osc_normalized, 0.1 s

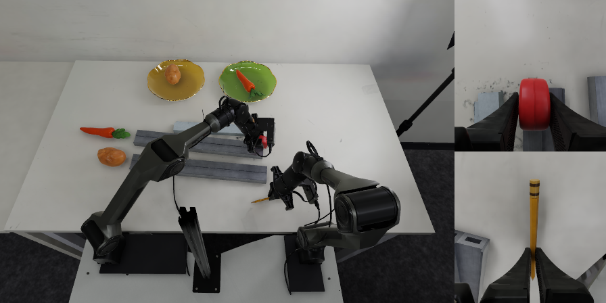R 154 -204 31, -3 27 -96, -97 -25 -4, 6. L 356 -173 57, 7 -45 -89, -98 12 -14, 30. Camera -195 -36 889, 52 -2 -85, 0 -100 2

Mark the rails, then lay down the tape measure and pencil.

[0.080, -0.109, 0.046, -0.111, -0.157, 0.065, 1.00, 0.000, 0.000, 0.000, 0.000, 0.000, 0.000, 1.00]
